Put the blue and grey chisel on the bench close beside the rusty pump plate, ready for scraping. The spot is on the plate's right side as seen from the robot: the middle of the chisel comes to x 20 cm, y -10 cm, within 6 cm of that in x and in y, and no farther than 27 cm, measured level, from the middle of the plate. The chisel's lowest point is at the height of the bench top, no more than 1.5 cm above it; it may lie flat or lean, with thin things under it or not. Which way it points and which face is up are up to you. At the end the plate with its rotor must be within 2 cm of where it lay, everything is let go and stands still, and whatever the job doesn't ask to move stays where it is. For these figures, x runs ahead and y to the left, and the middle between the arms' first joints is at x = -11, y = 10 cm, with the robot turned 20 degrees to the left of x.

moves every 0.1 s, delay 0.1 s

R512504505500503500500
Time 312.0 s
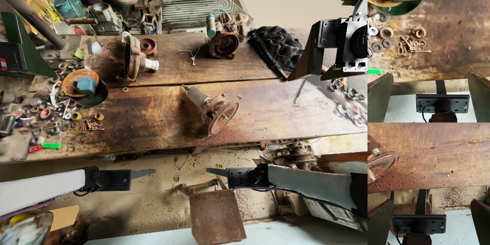C570 R586562306499589546600500502087 L409559303499586550600501501087

R524509511499505500500
R536514516499507500494
R539519520498507500494
R538519521499506501500
R525513517
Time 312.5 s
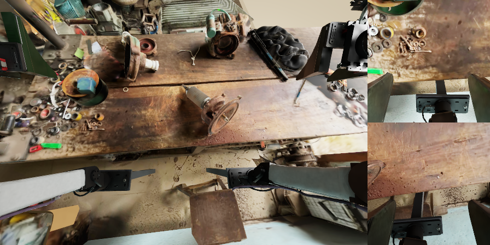C570 R597566309504590544600499491082 L409559303499586550600501501087

R525514517501503501494
R526515518501503501494
R533519519501505501500
R526517516500503502500
R526518517500503502494
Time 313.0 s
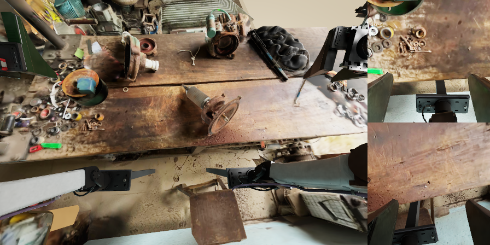C570 R610571314509590542598499482076 L409559303499586550600501501087

R527518518501504501494
R533521520501505501500
R526516516502504501500
R526517517501504501494
R528517518502505500494
